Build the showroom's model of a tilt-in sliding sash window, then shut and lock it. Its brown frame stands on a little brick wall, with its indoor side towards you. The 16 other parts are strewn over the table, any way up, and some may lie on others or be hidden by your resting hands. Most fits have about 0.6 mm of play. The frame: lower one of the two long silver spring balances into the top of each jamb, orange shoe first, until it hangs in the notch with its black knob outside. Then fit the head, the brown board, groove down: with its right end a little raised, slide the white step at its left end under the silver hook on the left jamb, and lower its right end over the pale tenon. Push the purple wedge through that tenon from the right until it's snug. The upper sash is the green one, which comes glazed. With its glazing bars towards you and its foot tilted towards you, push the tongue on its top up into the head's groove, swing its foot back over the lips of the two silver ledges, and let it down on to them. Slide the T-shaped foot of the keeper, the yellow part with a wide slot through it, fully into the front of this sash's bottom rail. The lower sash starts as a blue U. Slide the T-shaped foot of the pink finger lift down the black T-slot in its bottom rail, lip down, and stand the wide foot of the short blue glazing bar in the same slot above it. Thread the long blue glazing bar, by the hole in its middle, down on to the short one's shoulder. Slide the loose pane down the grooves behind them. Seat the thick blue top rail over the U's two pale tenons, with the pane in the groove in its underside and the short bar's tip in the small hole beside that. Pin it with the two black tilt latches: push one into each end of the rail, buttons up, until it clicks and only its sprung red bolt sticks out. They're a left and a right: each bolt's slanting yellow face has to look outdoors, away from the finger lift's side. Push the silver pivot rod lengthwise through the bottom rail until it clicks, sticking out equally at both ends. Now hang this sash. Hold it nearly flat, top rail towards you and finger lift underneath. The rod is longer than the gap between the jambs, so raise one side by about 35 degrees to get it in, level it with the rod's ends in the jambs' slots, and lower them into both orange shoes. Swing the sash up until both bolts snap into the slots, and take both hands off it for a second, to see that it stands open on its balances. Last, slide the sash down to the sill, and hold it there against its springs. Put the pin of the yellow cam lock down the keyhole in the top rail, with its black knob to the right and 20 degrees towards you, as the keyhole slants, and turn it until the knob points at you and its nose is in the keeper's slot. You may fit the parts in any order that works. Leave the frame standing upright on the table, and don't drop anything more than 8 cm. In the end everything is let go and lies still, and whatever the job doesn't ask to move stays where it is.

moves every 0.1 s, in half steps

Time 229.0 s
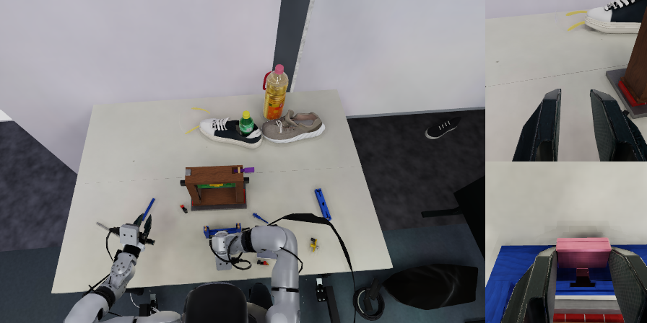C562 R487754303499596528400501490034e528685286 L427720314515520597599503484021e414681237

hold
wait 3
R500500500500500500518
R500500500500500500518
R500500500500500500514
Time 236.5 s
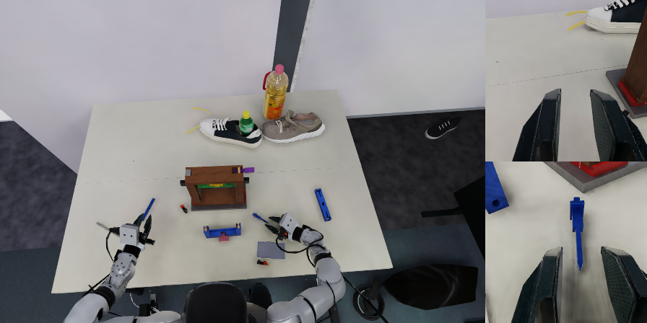C562 R525753319419535547550500587027e563707263 L427720314515520597599503484021e414681237

R472516515
R474516511
R479514509
R487510506
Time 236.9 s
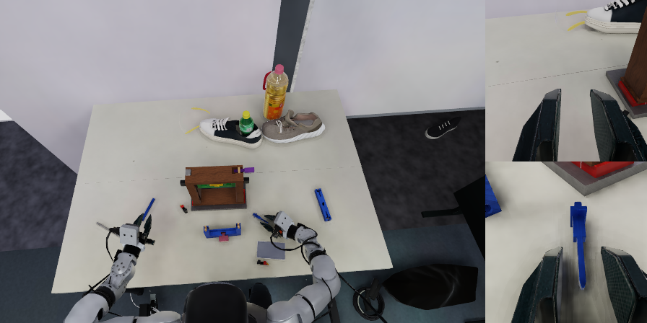C562 R522755321419536547550500586027e561709265 L427720314515520597599503484021e414681237

R493506501
R494504500
R494502500
R494502500498498499473
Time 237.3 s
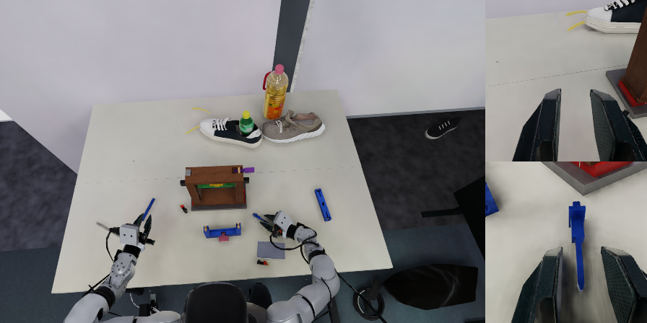C562 R522756322420536547551500586027e560709265 L427720314515520597599503484021e414681237

R493502497498498499473
R494502498500498500487
hold
hold
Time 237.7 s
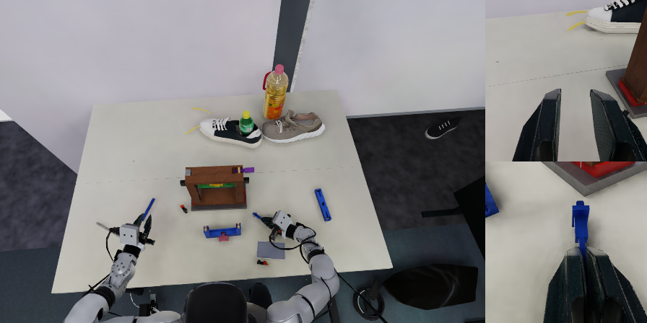C562 R521756322419536547550500586004e560709265 L427720314515520597599503484021e414681237

hold
R498488499
R498472499
R499454497
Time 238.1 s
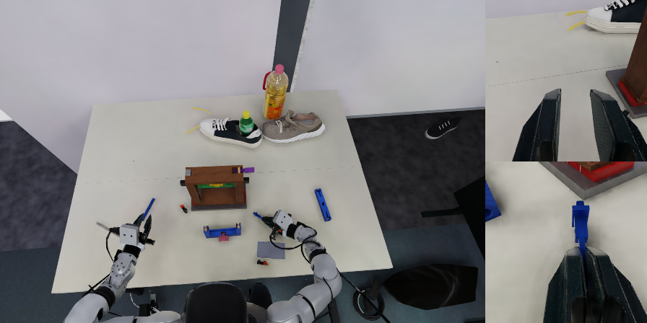C562 R522753322420537547550499587004e562707265 L427720314515520597599503484021e414681237

R496446499
R494464498
R492484499
R497494501
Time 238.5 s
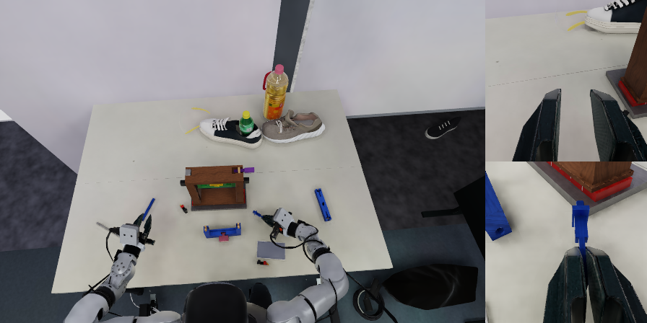C562 R521748321419537546549500587004e564702264 L427720314515520597599503484020e414681237

R501494503
R501494503
R502494505
R502494505
R503496503
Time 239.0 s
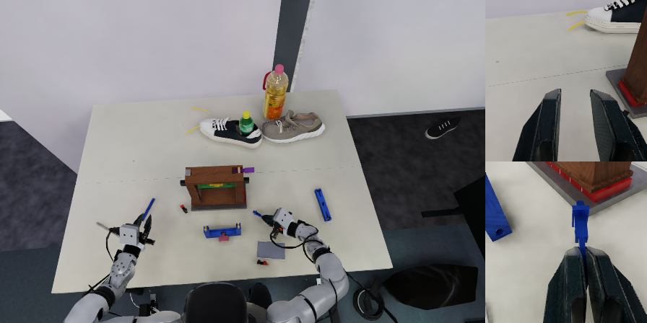C562 R521748321419537546550500587004e564702264 L427720314515520597599503484020e414681237

R501496503
R501496503
hold
hold
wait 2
